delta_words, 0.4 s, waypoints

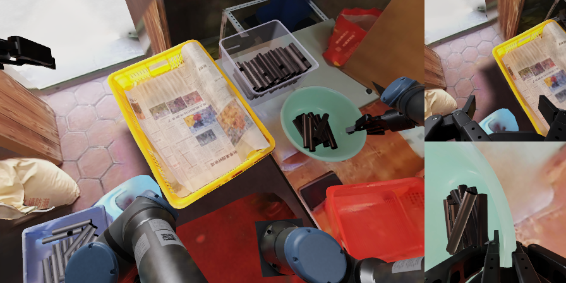R 537 670 325, -53 84 10, 83 54 -16, 10. L -338 311 281, -4 87 49, 100 2 5, 87. Camera 752, 3 92 38, 100 -3 0

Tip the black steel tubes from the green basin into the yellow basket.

R right 1 up 11 away 2 tipaway 0 close 10
